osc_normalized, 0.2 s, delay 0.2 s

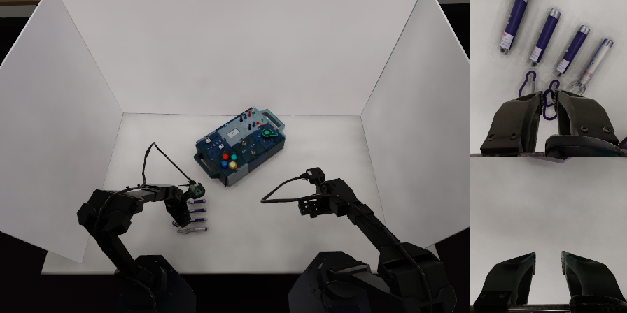R 196 -259 154, 0 -1 -100, -17 98 -1, 30. L 237 218 38, -6 -3 -100, -86 -50 7, 13. Camera -127 5 1078, 51 0 -86, -3 -100 -2

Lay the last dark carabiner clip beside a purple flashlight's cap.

[0.000, 0.000, 0.000, 0.000, 0.000, 0.000, 0.07, 0.123, 0.009, -0.009, -0.001, 0.001, -0.196, 0.75]
